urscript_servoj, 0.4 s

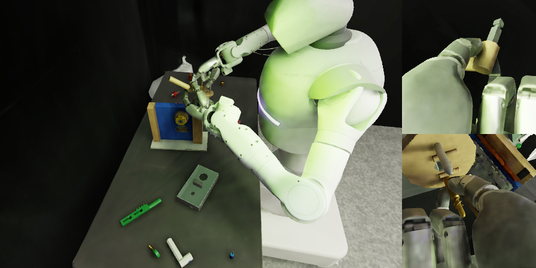R joints 9 -75 66 120 -79 1 -20, 410 -226 164, 19 54 -82, -92 40 5, 6, tips -45 -84 193, -43 -96 192, -29 -73 101, -9 -76 96, 11 -84 87. L joints 37 -46 46 117 6 -22 -17, 440 -6 329, 22 -87 44, 42 -32 -85, 19, tips -43 83 193, -44 111 194, -23 80 98, -2 81 92, 15 86 84. Camera 364 727 826, 4 -70 -72, -100 -5 0
servoj([0.1521, -1.3143, 1.1483, 2.0955, -1.3761, 0.0099, -0.3541]) # right
rq_move(238) # right
set_thumb([-0.045, -0.084, 0.193]) # right
set_index([-0.043, -0.096, 0.192]) # right
set_middle([-0.029, -0.073, 0.101]) # right
set_ring([-0.009, -0.076, 0.096]) # right
set_little([0.011, -0.084, 0.087]) # right
servoj([0.6427, -0.8034, 0.7976, 2.0459, 0.0984, -0.3884, -0.3023]) # left
rq_move(205) # left
set_thumb([-0.043, 0.083, 0.193]) # left
set_index([-0.044, 0.111, 0.194]) # left
set_middle([-0.023, 0.080, 0.098]) # left
set_ring([-0.002, 0.081, 0.092]) # left
set_little([0.015, 0.086, 0.084]) # left

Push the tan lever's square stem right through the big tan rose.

servoj([0.1369, -1.3309, 1.1910, 2.1048, -1.2793, -0.0192, -0.2984]) # right
rq_move(255) # right
set_thumb([-0.045, -0.083, 0.193]) # right
rq_move(255) # left
set_thumb([-0.043, 0.082, 0.193]) # left
